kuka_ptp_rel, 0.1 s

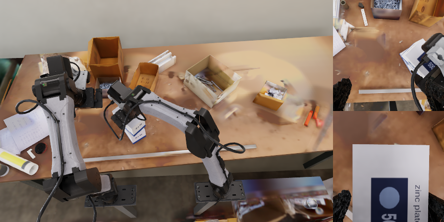R joints 53 118 108 -57 3 7, 300 159 140, 28 28 -92, 71 -71 0, 94. L joints 13 78 98 -84 7 10, 276 278 295, 45 -1 -89, 2 -100 2, 94. Camera -163 11 912, 53 -3 -85, -4 -100 1

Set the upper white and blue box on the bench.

R: PTP_REL {A1 0.05, A2 0.07, A3 0.10, A4 -0.01, A5 -0.10, A6 0.10}
R: GRIP(52.3)
